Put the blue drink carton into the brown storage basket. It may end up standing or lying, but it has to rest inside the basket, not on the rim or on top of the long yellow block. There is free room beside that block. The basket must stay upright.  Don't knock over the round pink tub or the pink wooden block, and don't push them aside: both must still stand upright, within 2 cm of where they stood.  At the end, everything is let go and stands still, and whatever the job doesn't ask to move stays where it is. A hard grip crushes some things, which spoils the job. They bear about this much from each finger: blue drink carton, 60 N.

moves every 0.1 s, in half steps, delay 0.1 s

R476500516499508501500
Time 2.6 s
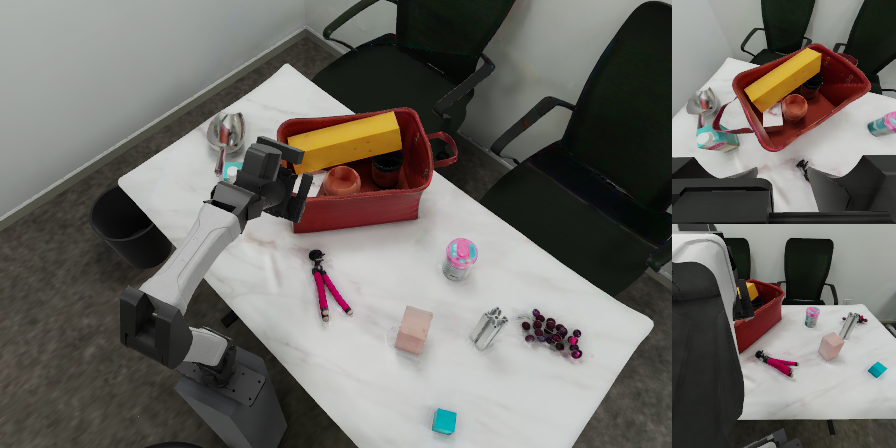C558 R473748416530567568592499460075

R452500534497516503500
R439502542496524504500
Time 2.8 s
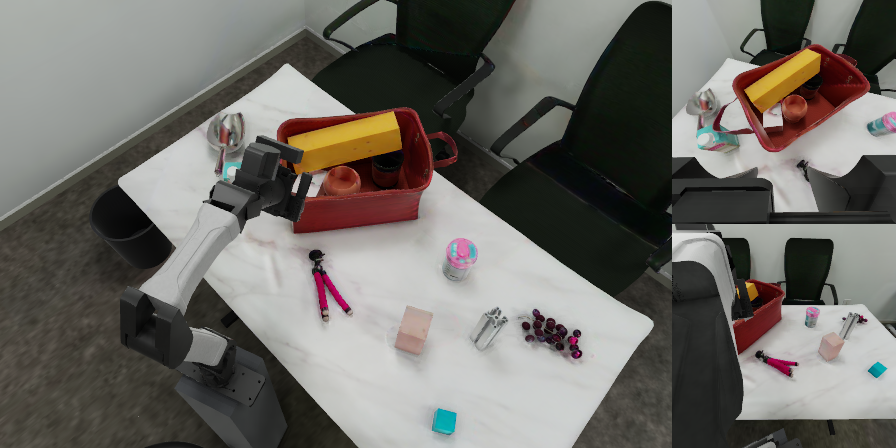C558 R469746418531566568591499459075

R439516544493532507500
R446526543490538507500
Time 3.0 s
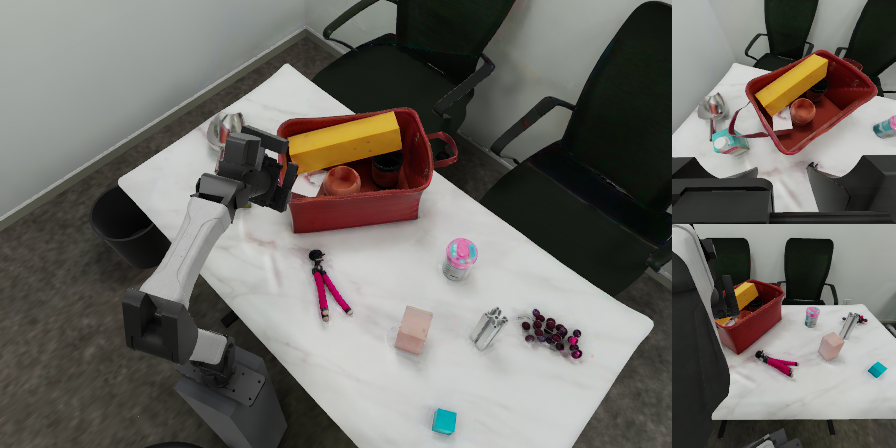C558 R463745423533566567590500456075

R450526541489538506500
R450524544492540506500
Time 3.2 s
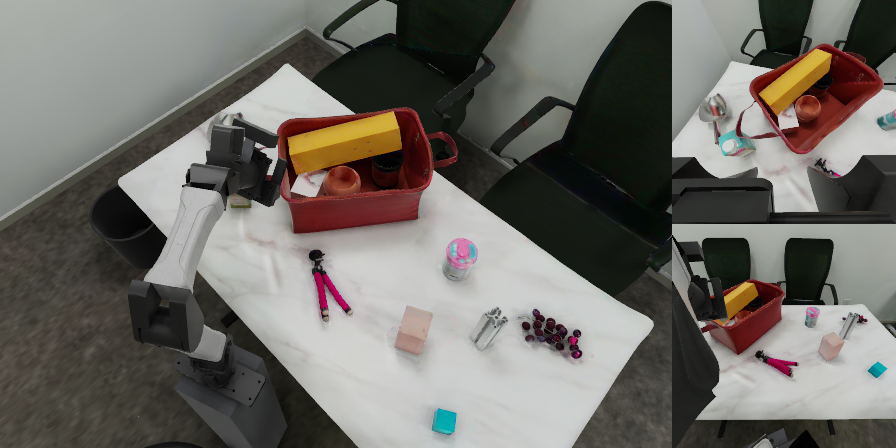C558 R457746426536569563587500451075

R449520548494540503500
R449522548496538504500
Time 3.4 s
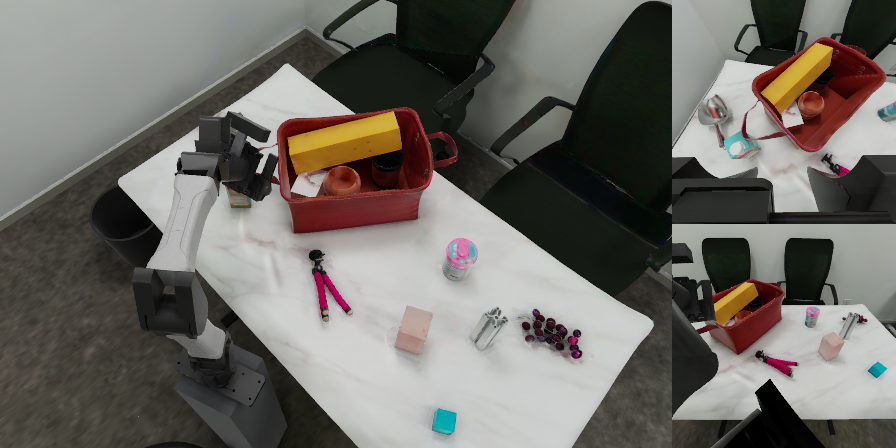C558 R454746429538570560584500446075

R446524551496538504500
R447528554494538503500
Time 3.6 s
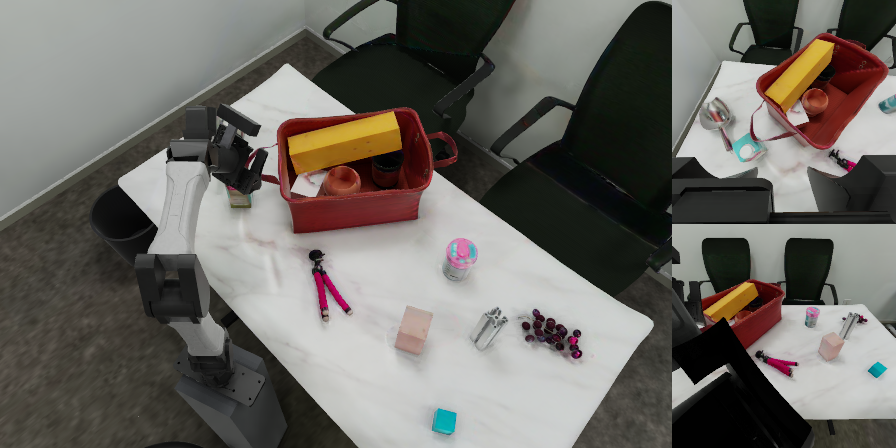C558 R449747433542572556580500440075

R447528557497536503500
R447534560499536501500
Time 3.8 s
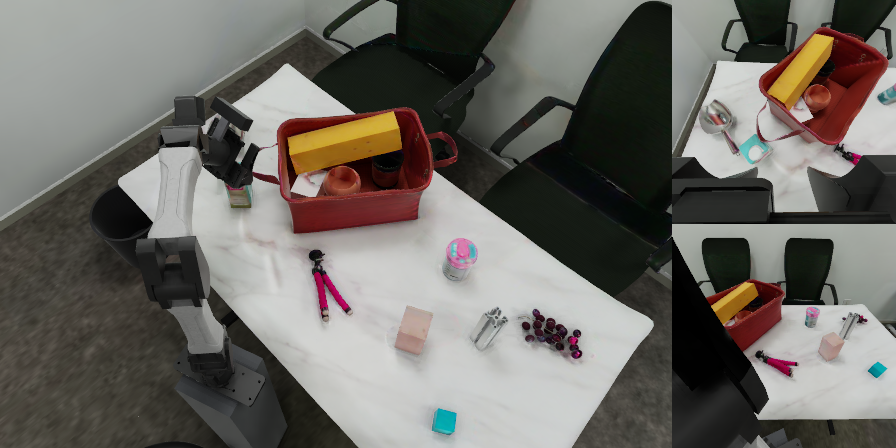C558 R444748437545573551575500434075

R449536557497536503500
R452536557499534501500
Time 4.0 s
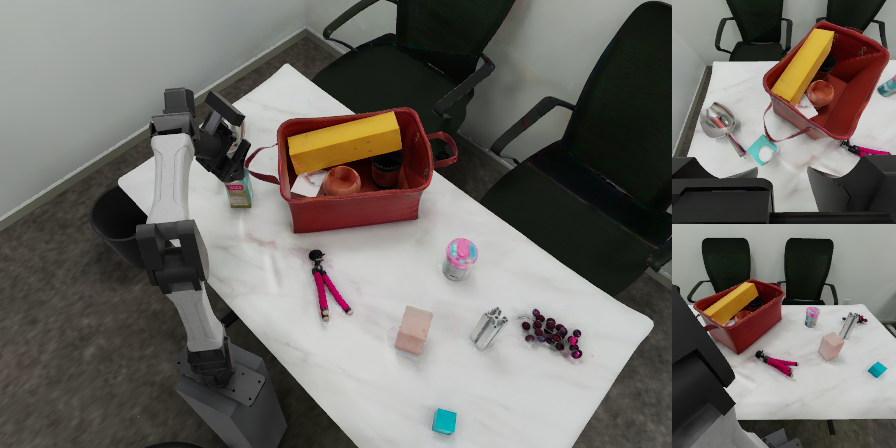C558 R440749441548574547570499429075

R466534542499526501500
R474536536500522500500
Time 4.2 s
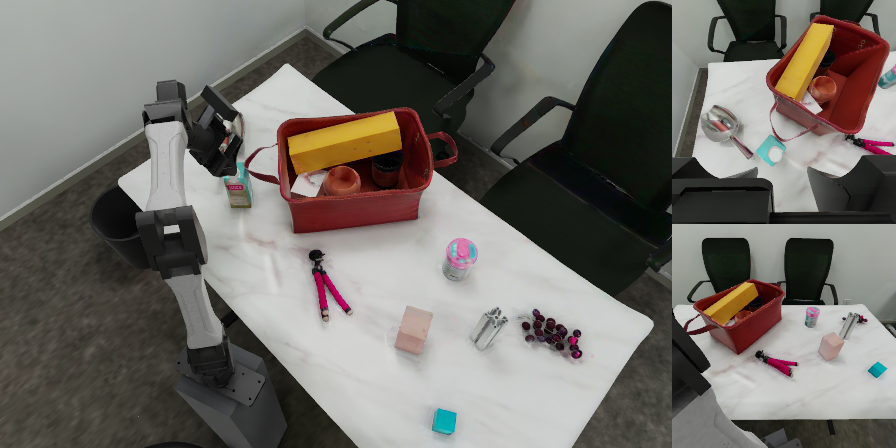C558 R436750446550575543565500424075

R480536530497520500500
R481540532496516499500
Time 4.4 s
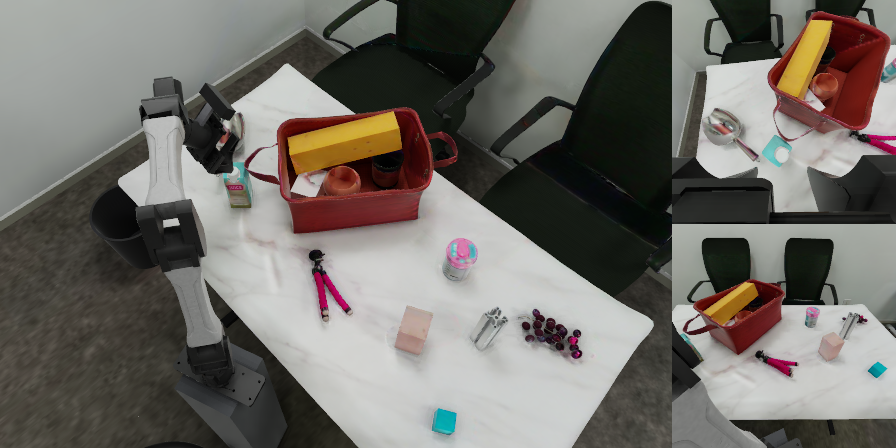C558 R434751449552575541560501420075

R480544528496514499500
R482544522493512499500
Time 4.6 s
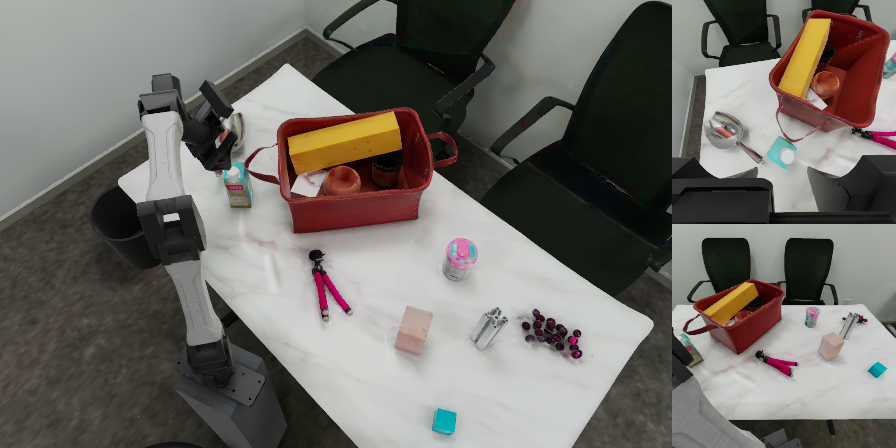C558 R433752451553575539558502418075

R485540516493510499500
R485538516494508497500
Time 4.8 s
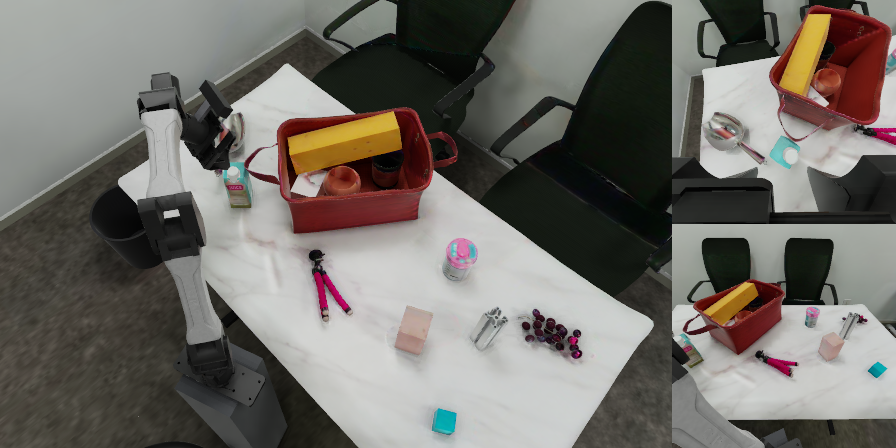C558 R432753452554576538556502417075

R486538515493508496500
R485538513491506497500
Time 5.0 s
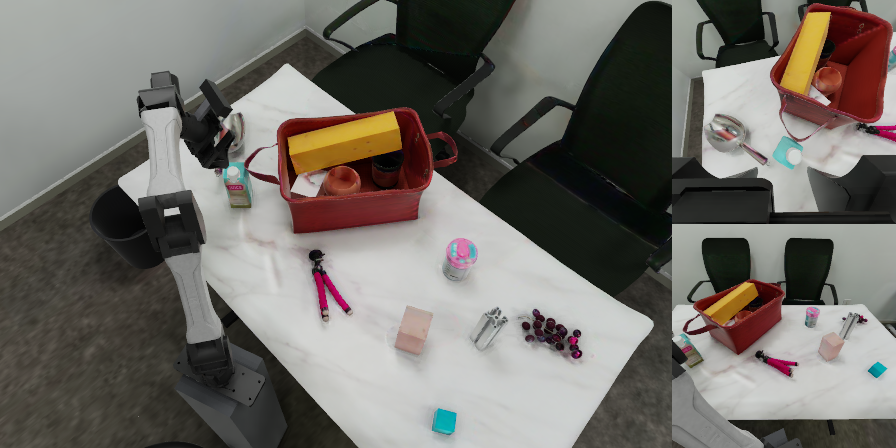C558 R432753453554576537554503416075

R488540513491506497500
R490538507491504497500
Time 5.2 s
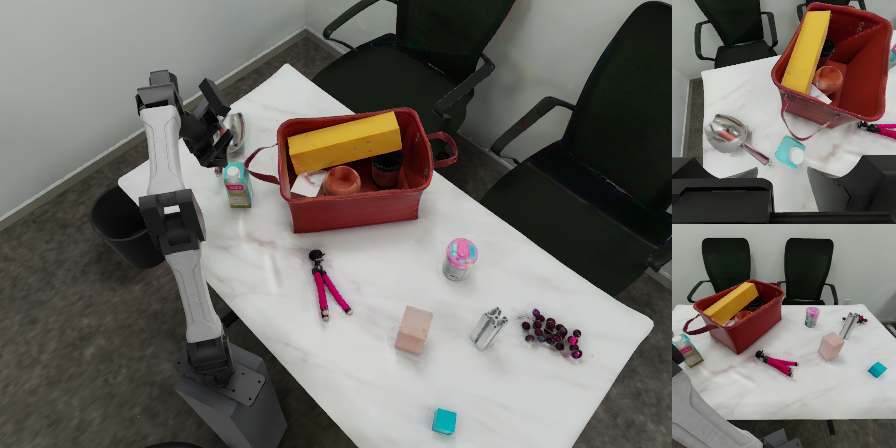C558 R431754454554576536553503415075

R492534503493502496500
R492532500493502496500
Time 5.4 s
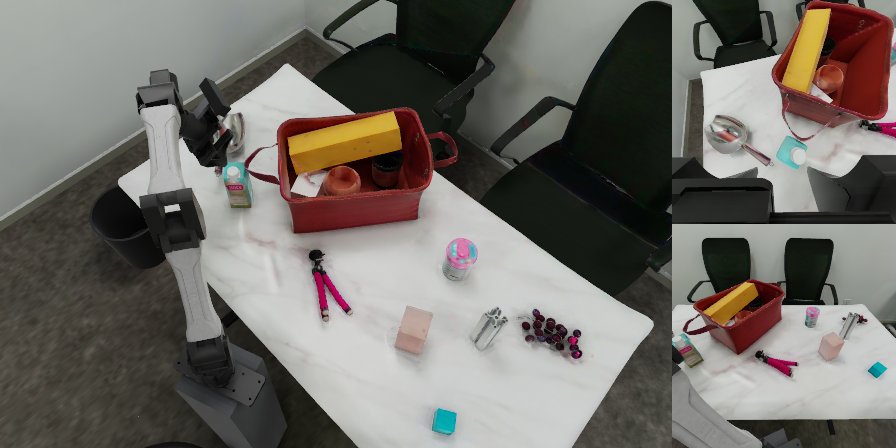C558 R431754455554576536552503415075

R493532499491502495500
R494532500490500496500
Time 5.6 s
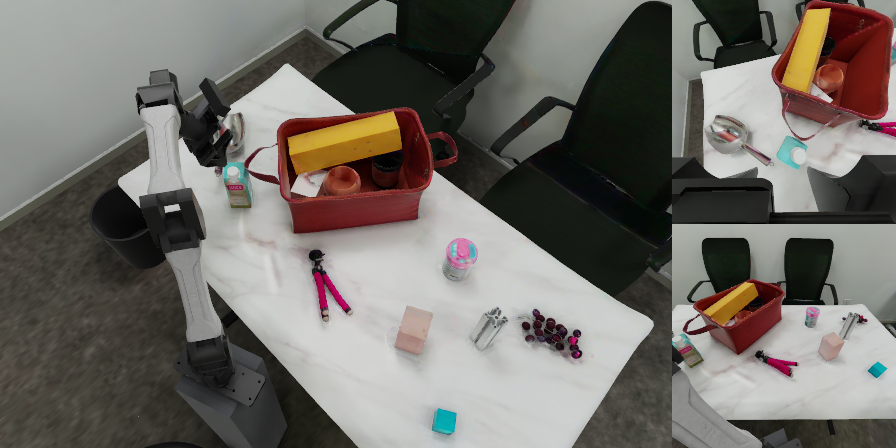C558 R431755455555576536552503415075

R494530500491500497500
R497520500
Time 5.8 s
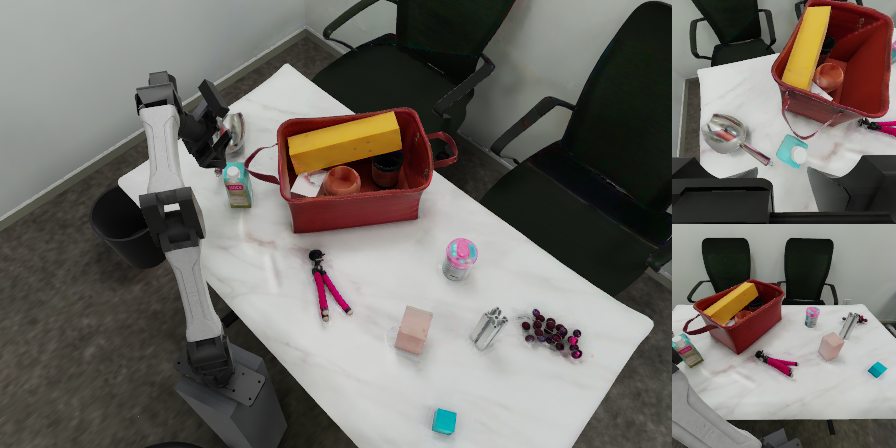C558 R430758455555576534552500415075

R500506497
hold
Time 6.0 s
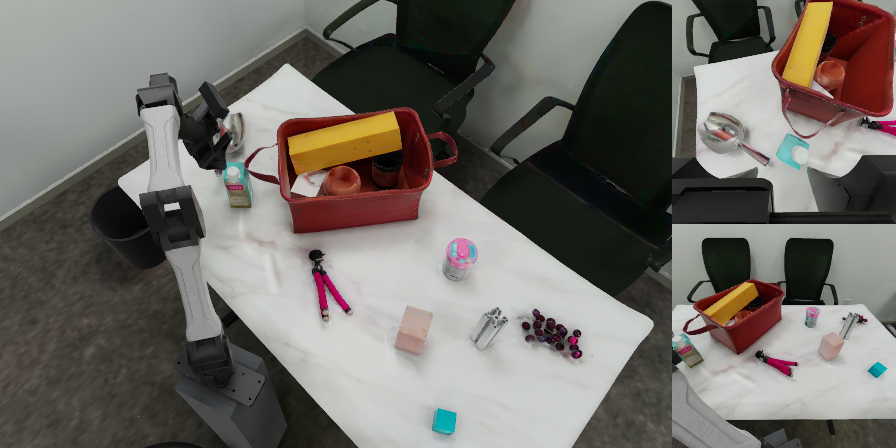C558 R430758455556576533552500414075

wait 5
R513522495499514499500
R527542492499528499500
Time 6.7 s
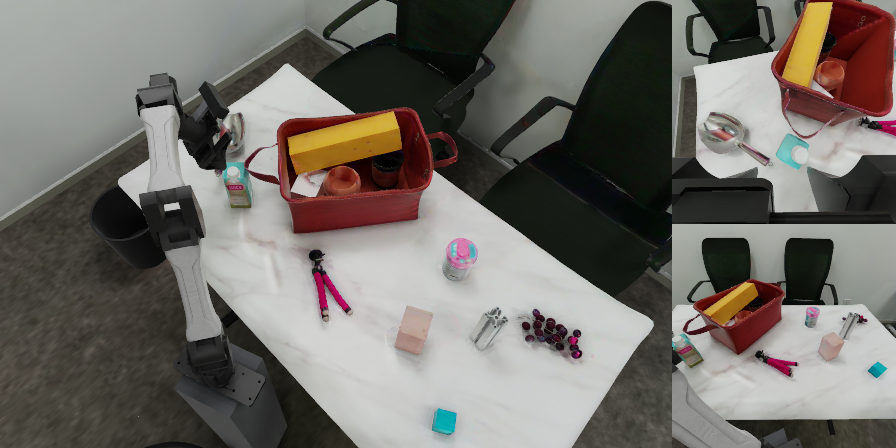C558 R430758455556576533551499414075

R535560492499538499500
R539568496500540500500
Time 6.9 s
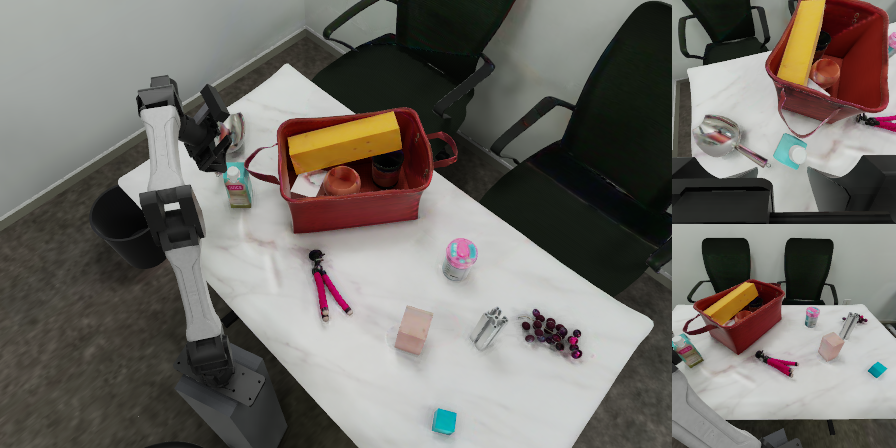C558 R431760454558576530547499412075

R538560497500536500500
R538548500503532500500
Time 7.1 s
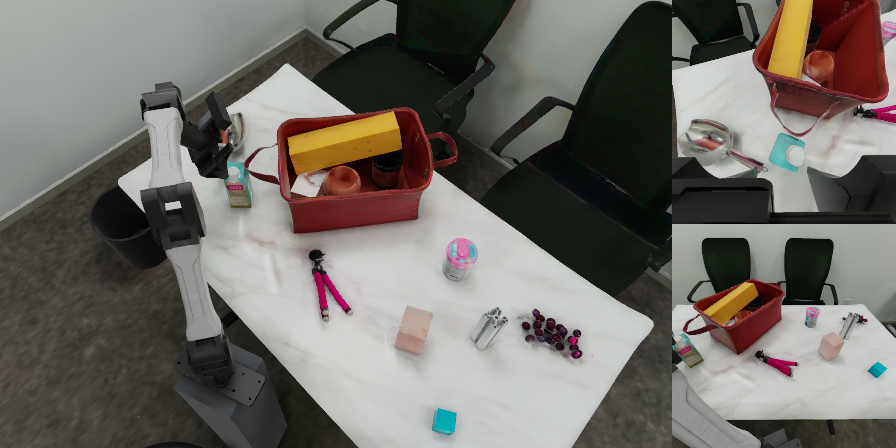C558 R432765453560576524539498408075

R534538502503526500500
R530534500500522500500
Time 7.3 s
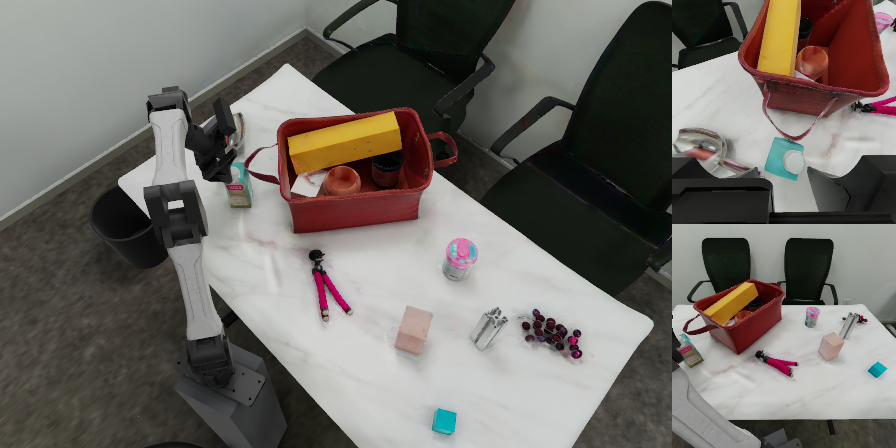C558 R434768453562576520532498405075

R527532501500518500500
R524532501500516500500
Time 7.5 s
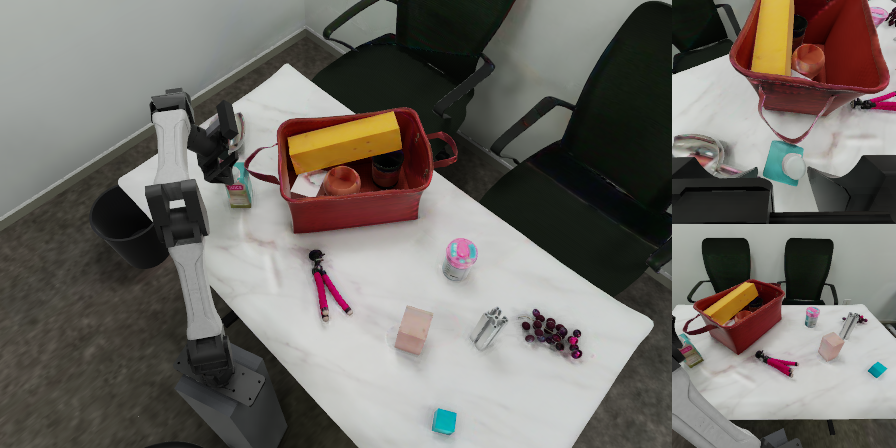C558 R436770453563576518528499404075

R525528499499514499500
R524526501499514499500
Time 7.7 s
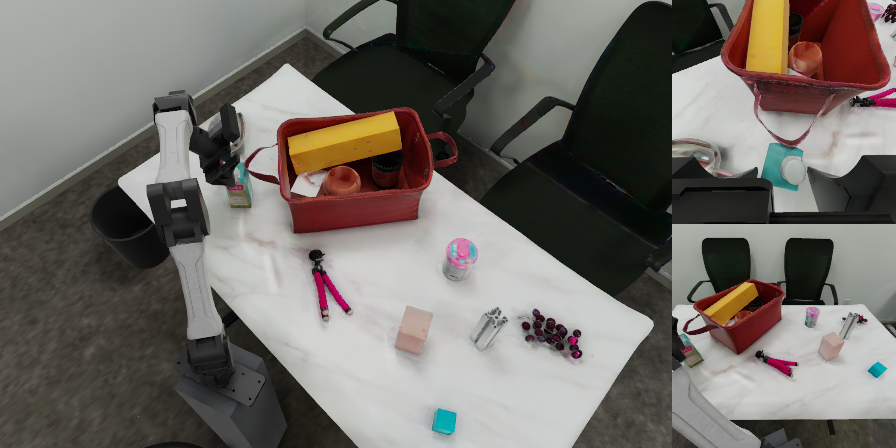C558 R437772453563576516525499403075

R524528501497514500500
R521524501500512500500
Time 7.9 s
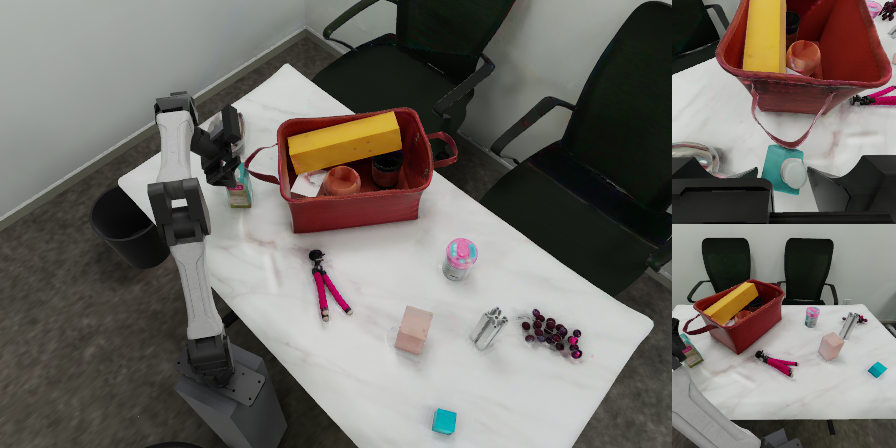C558 R437773453564576514523499403075

R520516502500508500500
R517510499500506500500
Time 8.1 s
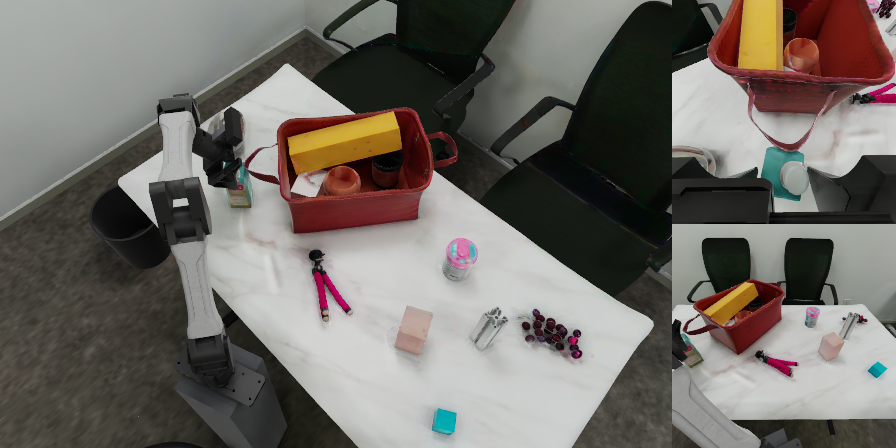C558 R438775453564576513521499402075

R516508501
R517508499
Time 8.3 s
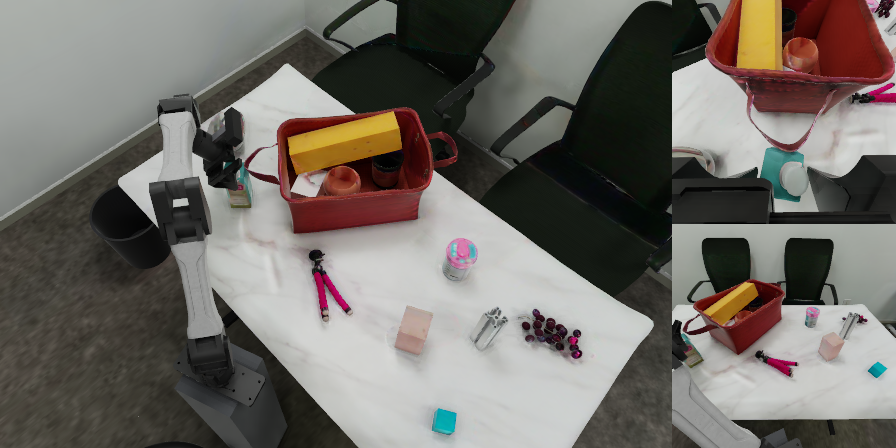C558 R438775453564576512520499402075

R516506501
R516506501
R513504501
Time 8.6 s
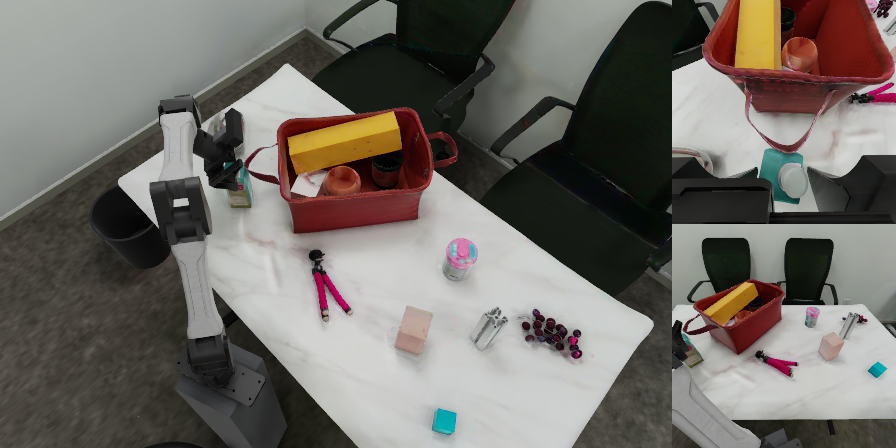C558 R439775453565576511519498402075

R507504501
hold
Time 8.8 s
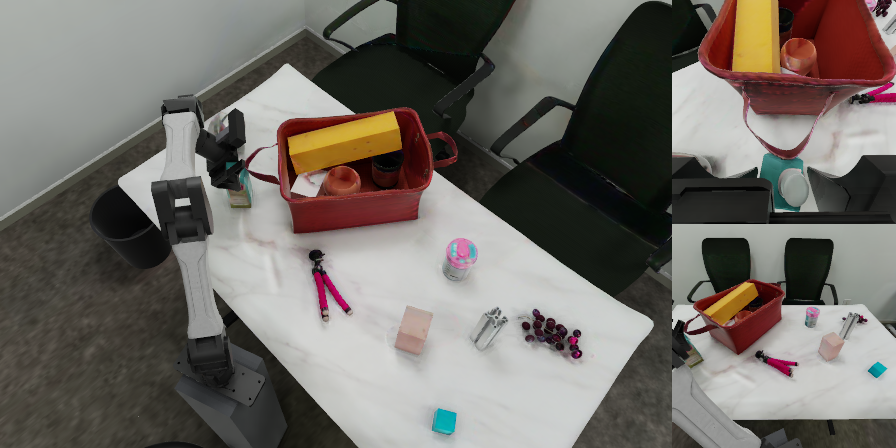C558 R440776453565576511518498402075

hold
hold
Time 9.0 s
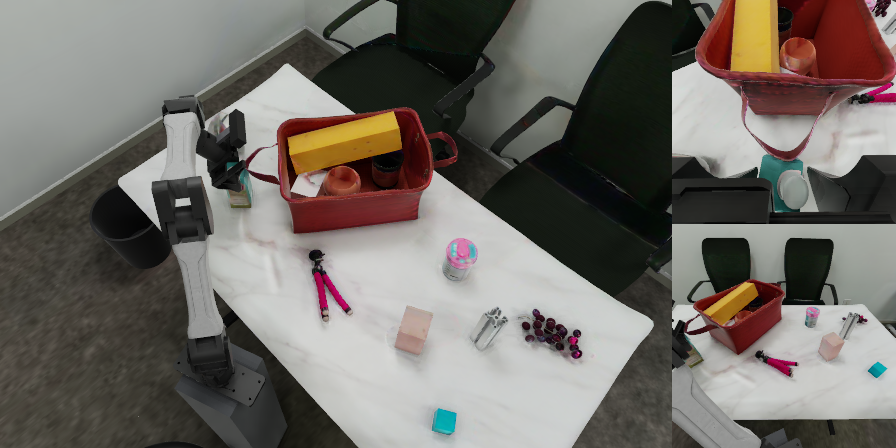C558 R440776453565576511518498402075

R499498501500500500460
R499498501500500500460
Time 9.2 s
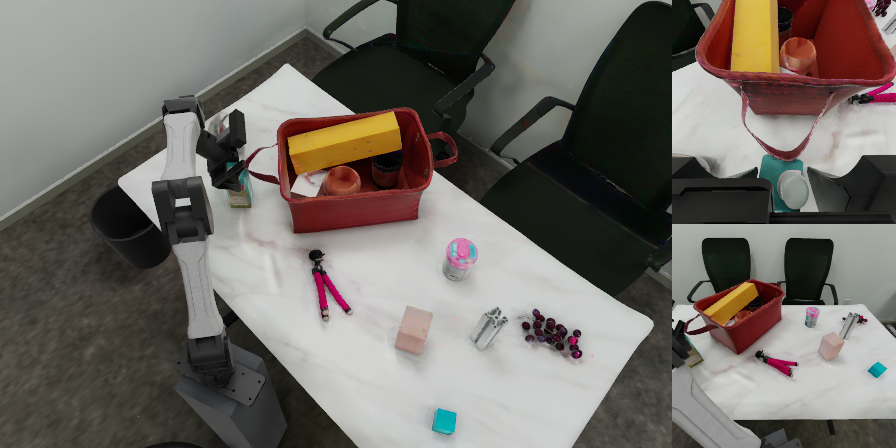C558 R440776453565576511518498402060

R499498501500500500460
R499498501500500500460
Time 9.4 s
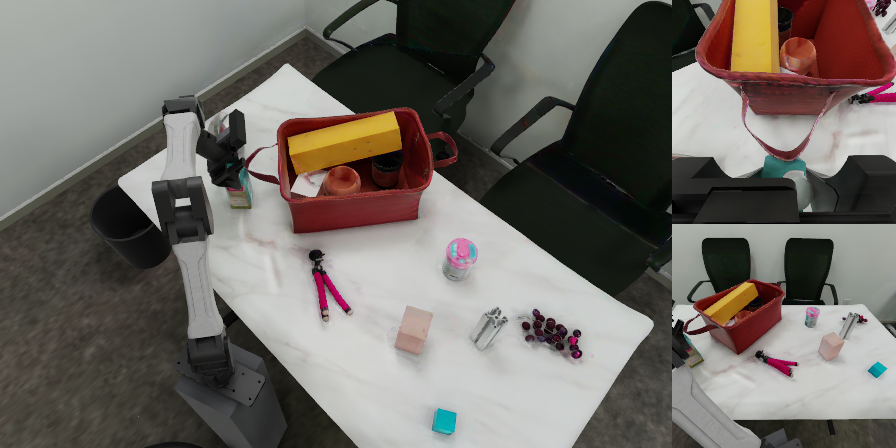C558 R440776453565576511518498402057

R499498501500500500460
R499498501501500501460
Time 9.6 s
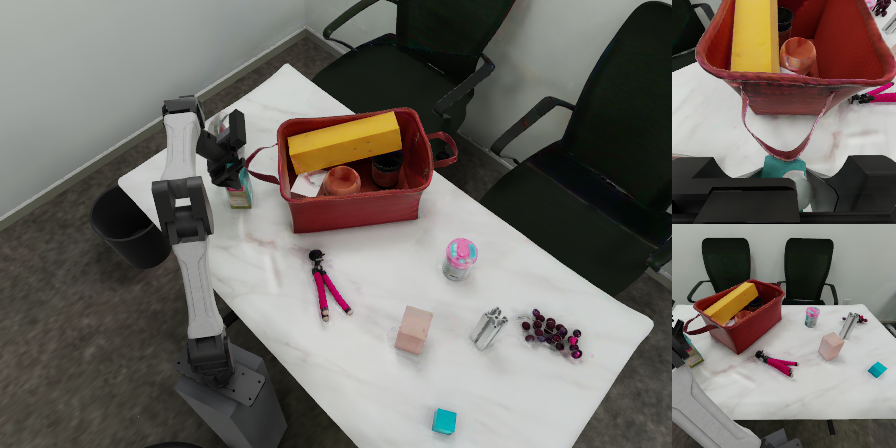C558 R440776453565575511518498402056

R480482492501492501490
R461466480500484500490
R462428476500470500490
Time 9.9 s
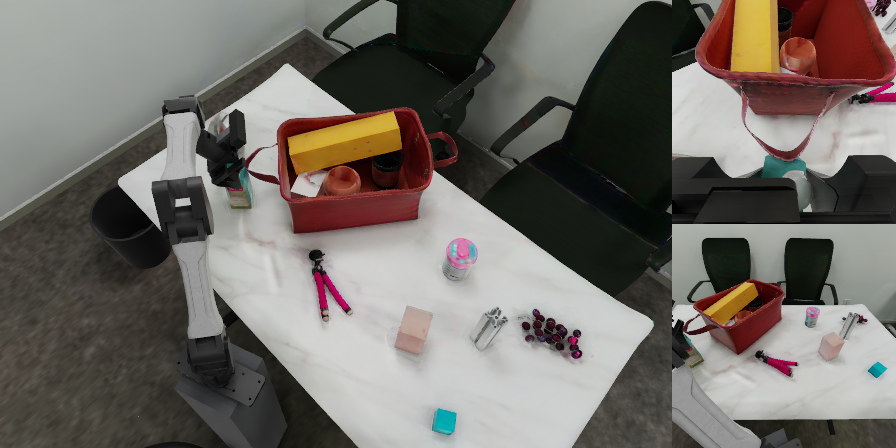C558 R440776453565575511519498402056

R460390473501454501490
R465358473504446498490
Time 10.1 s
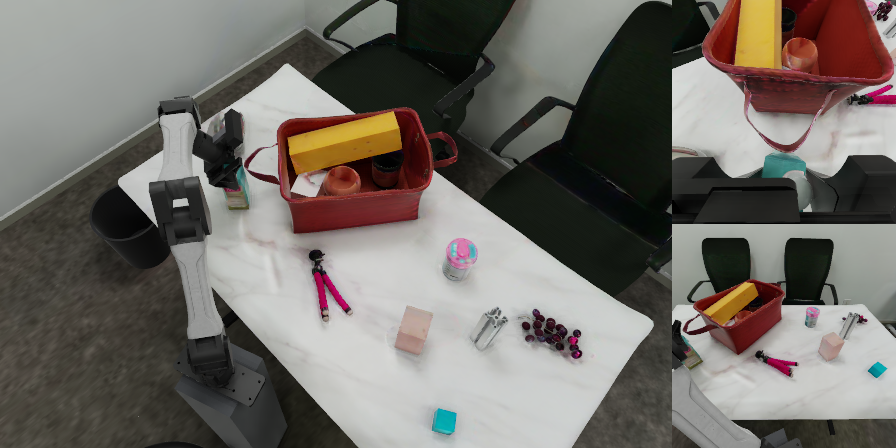C558 R436773451564576515527496404056

R472340474507444496490
R475340474510442490490
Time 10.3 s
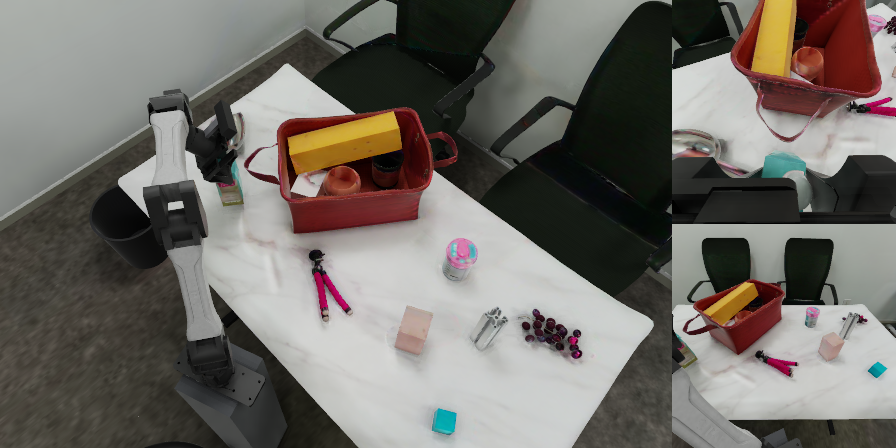C558 R435766450562575521536497407056

R475346477511442486490
R481344477512442484490
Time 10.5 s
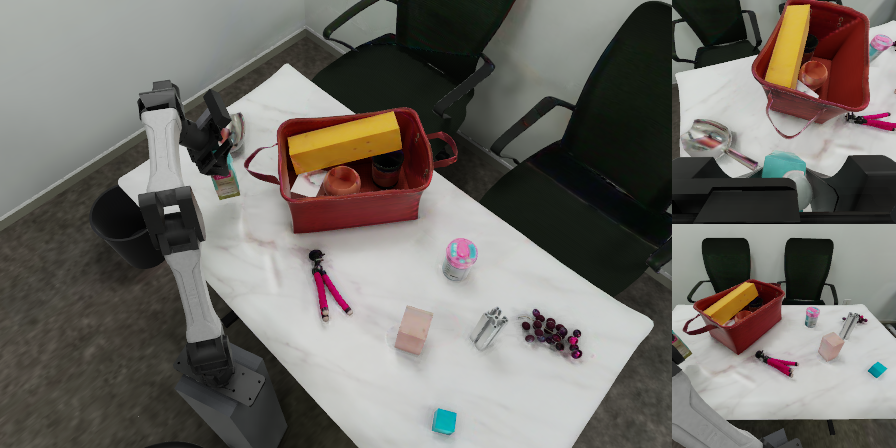C558 R432755449559574532550496414056

R488338478518442484490
R510338474521444484490
